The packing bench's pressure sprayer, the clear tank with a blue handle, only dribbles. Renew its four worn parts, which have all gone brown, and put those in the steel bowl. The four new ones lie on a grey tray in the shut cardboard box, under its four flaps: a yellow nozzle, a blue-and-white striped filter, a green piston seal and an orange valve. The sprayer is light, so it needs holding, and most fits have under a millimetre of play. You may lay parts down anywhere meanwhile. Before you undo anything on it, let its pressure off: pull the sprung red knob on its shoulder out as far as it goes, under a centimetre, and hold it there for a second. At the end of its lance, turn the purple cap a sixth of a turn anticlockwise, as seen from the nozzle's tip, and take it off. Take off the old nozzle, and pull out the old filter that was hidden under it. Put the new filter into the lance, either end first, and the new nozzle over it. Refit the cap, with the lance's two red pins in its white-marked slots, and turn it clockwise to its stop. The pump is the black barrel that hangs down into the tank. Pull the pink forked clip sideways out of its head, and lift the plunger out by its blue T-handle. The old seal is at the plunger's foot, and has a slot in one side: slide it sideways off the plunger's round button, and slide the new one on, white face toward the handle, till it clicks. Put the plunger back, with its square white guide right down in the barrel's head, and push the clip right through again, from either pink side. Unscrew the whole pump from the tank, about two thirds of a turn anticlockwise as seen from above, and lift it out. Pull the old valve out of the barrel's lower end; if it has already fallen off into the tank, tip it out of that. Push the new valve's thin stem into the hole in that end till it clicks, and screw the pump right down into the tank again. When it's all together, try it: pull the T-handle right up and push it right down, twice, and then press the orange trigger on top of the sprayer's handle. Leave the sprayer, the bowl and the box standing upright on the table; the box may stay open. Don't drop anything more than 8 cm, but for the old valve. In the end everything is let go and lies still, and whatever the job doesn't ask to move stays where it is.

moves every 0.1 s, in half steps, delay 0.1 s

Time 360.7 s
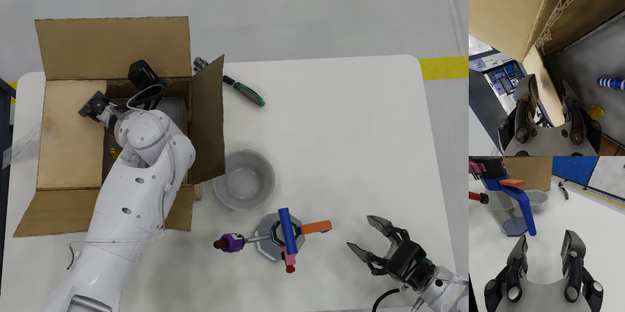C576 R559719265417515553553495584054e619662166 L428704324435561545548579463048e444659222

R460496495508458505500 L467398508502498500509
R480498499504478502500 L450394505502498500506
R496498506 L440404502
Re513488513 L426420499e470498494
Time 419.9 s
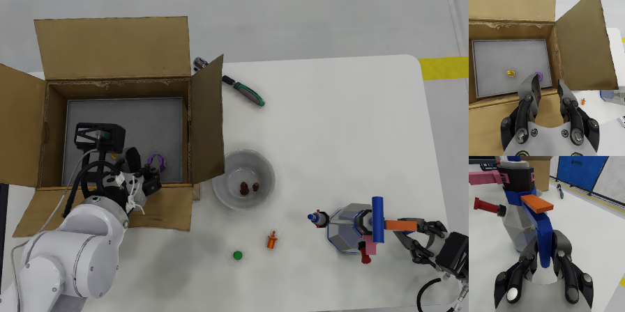C576 R582719270416513553553495585017e626656178 L458688295520570569598480492031e406664187

R497504514 L390596519470494532500
R498502506 L413578512474496526500
L429562509479496521500
L466530506489500511500
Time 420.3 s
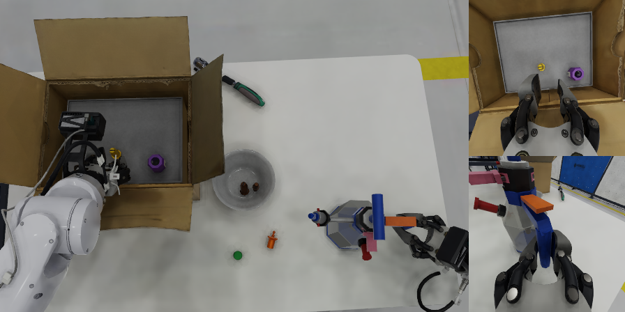C576 R582719271416511553552494585017e625657182 L440704297503583555600498497031e404660192

L488512503
L502500500
hold
hold
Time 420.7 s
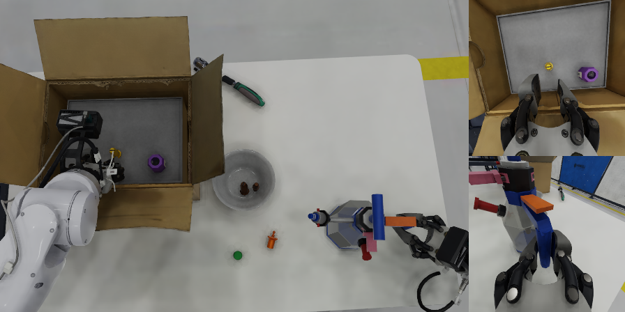C576 R582719271416511553552494585017e625657182 L438706298502584554600500497031e405660194

hold
L499514512500498500500
L499528520
L500536524498496500500
L498536524
L498536524500496500495
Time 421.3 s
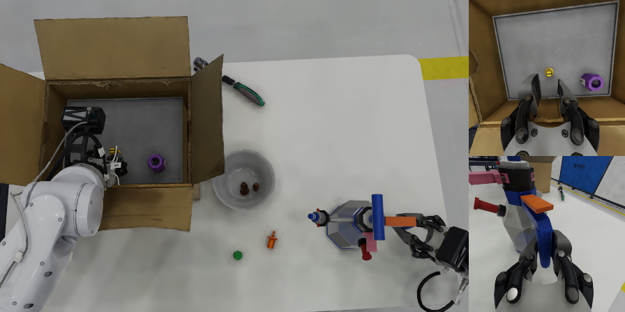C576 R582719271416511553552494585017e625657182 L439711302501584554600500499031e407661196

L497538522500496500495
L499522512500498500470
L500508504500498500473
L500500502500500500485
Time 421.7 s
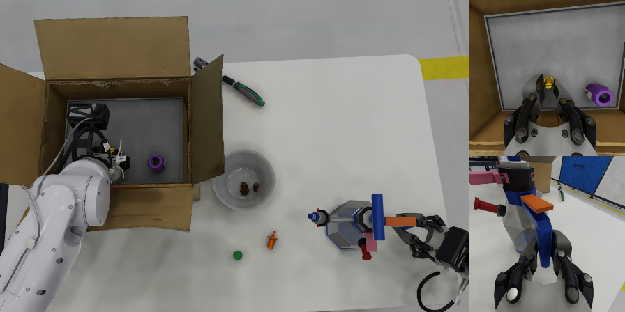C576 R582719271416511553552494585017e625657182 L438716305500584554600500501015e410663198

L500500502500500500486
L500500502500500500486
L500500500500500498486
hold
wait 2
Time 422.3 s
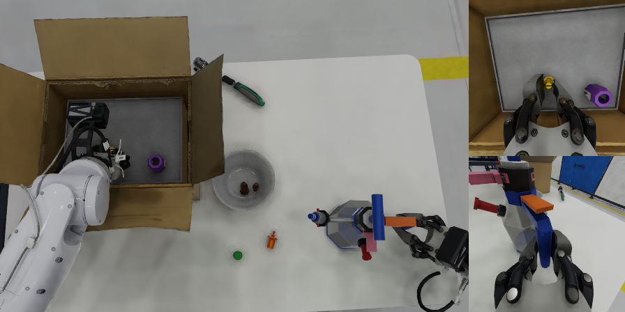C576 R582719271416511553552494585017e625657182 L438715304500585553600499500015e409662198

hold
L500470494
L503440488
L528418476501504482490
L553414463500510466490
L572416449499512458490
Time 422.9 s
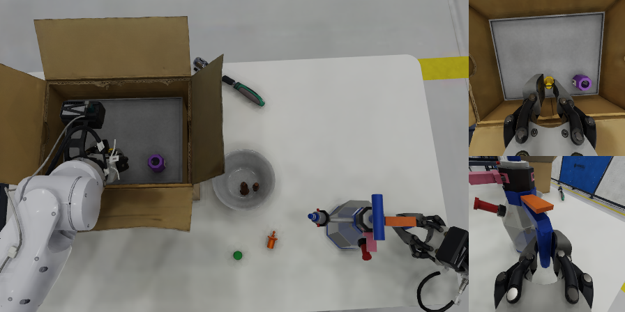C576 R582719271416511553552494585017e625657182 L444703299513584552599487497015e407661195

L584416442499512452490
L594416440501510454490
L592416444503506460490
L602420447504502466490e507514480
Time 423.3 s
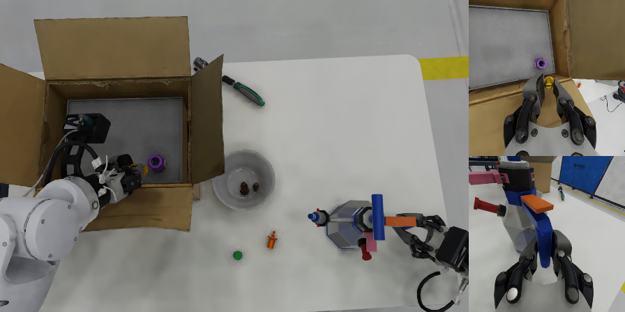C576 R582719271416511553552494585017e625657182 L463687288542576550589456491015e406663189

L608426449506500470490e515516489
L618440450506498476490
L626452450503496480490
L633474457503498484490
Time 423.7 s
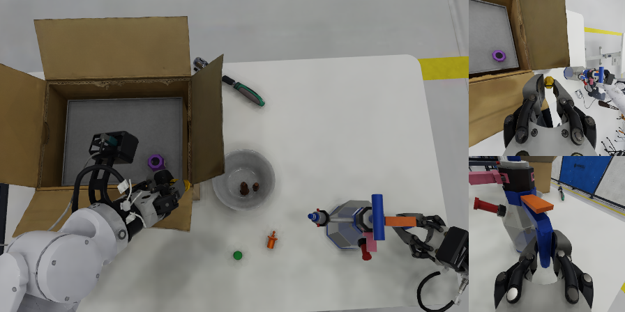C576 R582719271416511553552494585017e625657182 L485674279553566554581441493015e412668188

L637492461503498486490
L635520467499496490490
L634538469497498492490e603544495
L628562475494500494490e612544478
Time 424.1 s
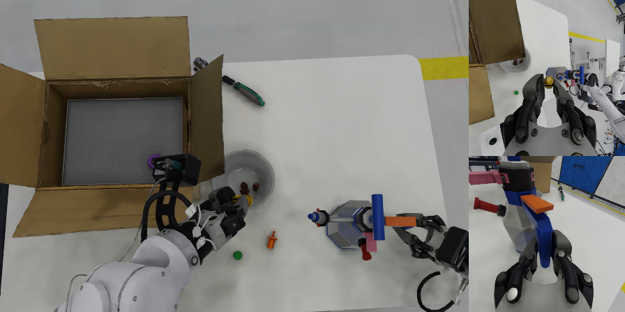C576 R582719271416511553552494585017e625657182 L511676273555561557576436494015e427675189

L626576476490500493490
L589570486492500497490
L561556490
L526532498e540510475
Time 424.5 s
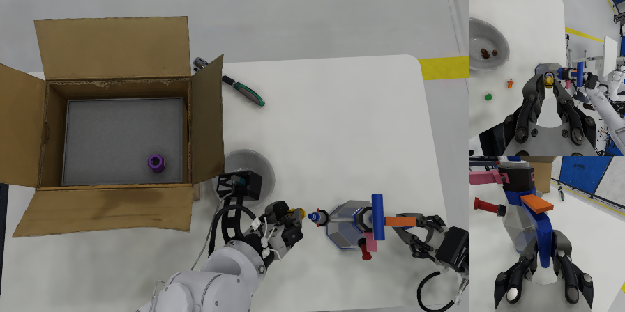C576 R582719271416511553552494585017e625657182 L530688271557561555574433497015e442680185

L510512495e525506480
hold
hold
hold
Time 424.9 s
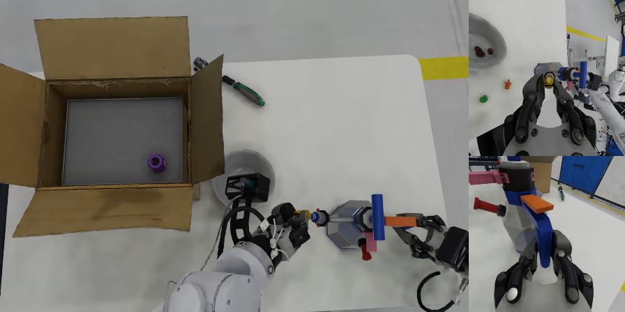C576 R582719271416511553552494585017e625657182 L531690270557561555574433497015e447682182

hold
L504504502
L508506505498498498490
L512512503
L514514501e534504478
L514516499e536504474
L514516497
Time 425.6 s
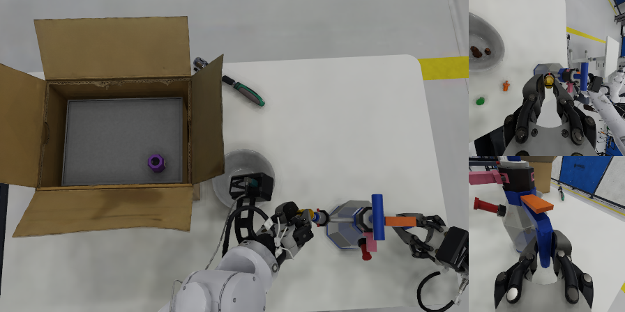C576 R582719271416511553552494585017e625657182 L534692271557561555574433498015e450682181

L512518499
L514516501
L508510501e519500489
L502506500e515500489
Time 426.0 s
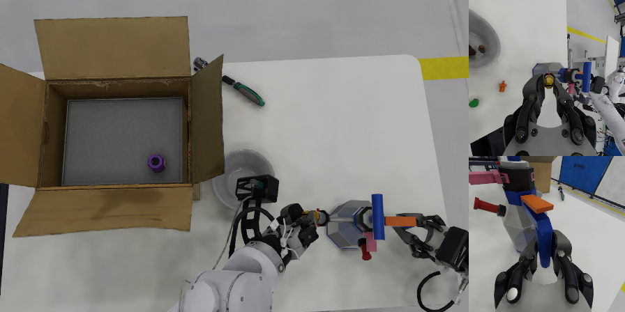C576 R582719271416511553552494585017e625657182 L536695271557561555574433498015e453682179

hold
hold
hold
L500502500500500502515
L500502500500500502515
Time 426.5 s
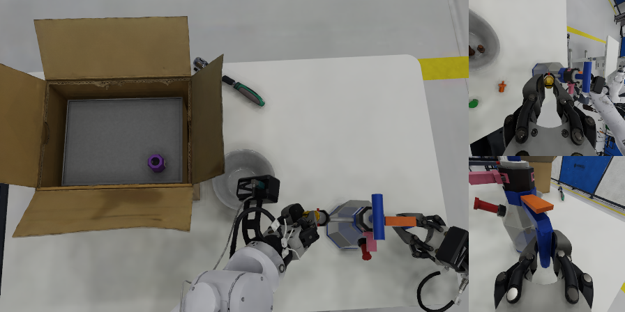C576 R582719271416511553552494585017e625657182 L536695271557561555574433498021e455682178

L502502500500500500513
hold
hold
hold
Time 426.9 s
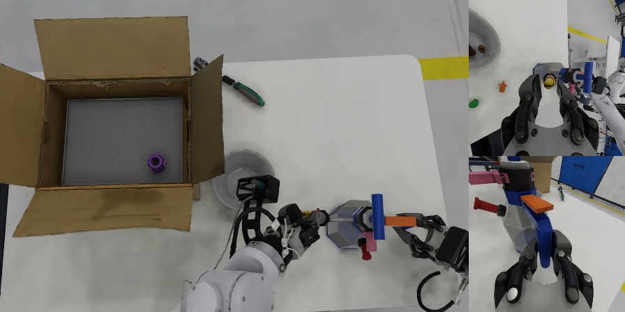C576 R582719271416511553552494585017e625657182 L536695271557561555574433498028e453682178

hold
L474472492
L449444483502500502500
L420418503515502509500
L408406520525506516500e450494525
L388416532517510521509e443486546
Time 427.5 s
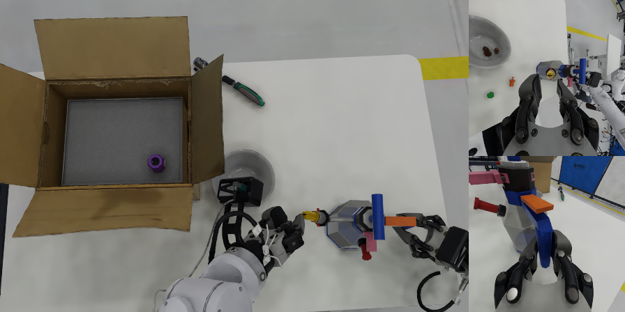C576 R582719271416511553552494585017e625657182 L522683270554561557578438491029e445681182

L380430532505512520509
L363456543492510526513
L361478545480512529508
L360512553472508532511e345382604
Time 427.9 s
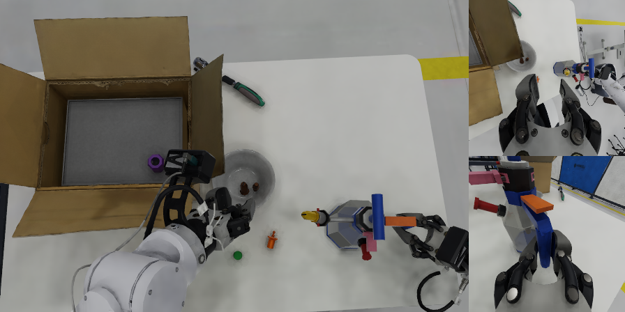C576 R582719271416511553552494585017e625657182 L499674275550573546586451485043e429672195

L358538561467504538507
L376570560463500542508
L392584561463496542505e463388576
L410602558465490544500
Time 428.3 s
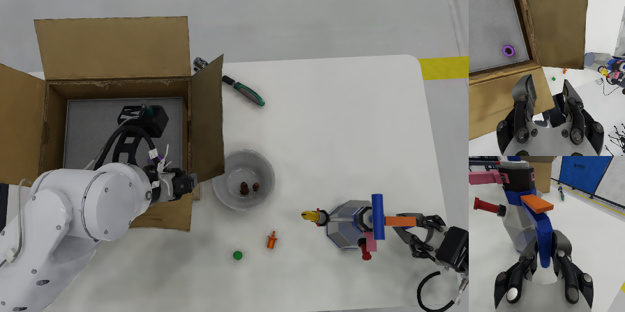C576 R582719271416511553552494585017e625657182 L472688288525594522597475495053e412649215

L416610562467486546500
L443596546471488536500
L453574539480488529500
L473540520491492515500
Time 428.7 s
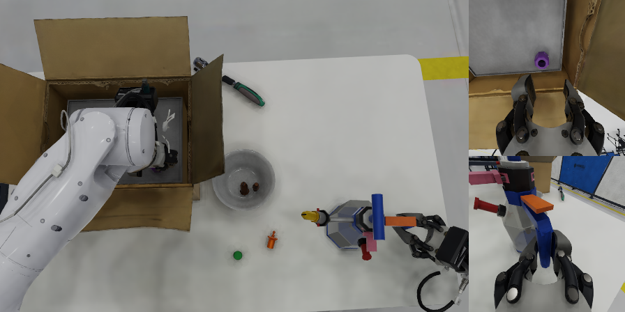C576 R582719271416511553552494585017e625657182 L462704296503600508600497505053e417640225

L490514505498498506500e507488509
L496500502e496490504
L496498502
hold
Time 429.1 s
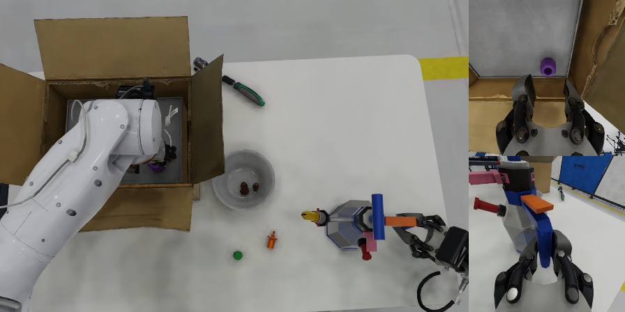C576 R582719271416511553552494585017e625657182 L461706297500600506600499505053e420639227

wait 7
L500526504
L500552506
L500570502498502500494
L500570502498502500494e518510503
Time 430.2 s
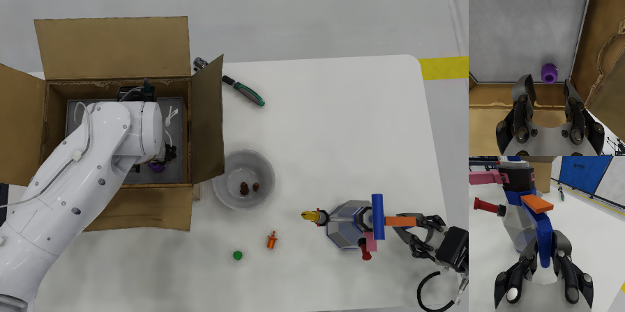C576 R582719271416511553552494585017e625657182 L461713299500600507600499505052e421641227

L500542500498500500460e510500505
L494514498498500502460
L500498502500500500464
L502500500500500500467
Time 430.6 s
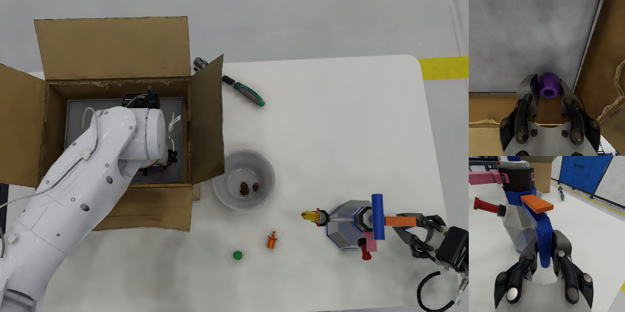C576 R582719271416511553552494585017e625657182 L460718298500600506600499505034e423642227

L500500500500500500467
L500500500500500500467
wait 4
L502472498500502500490
L502442496500504498490
L515408491511520489490
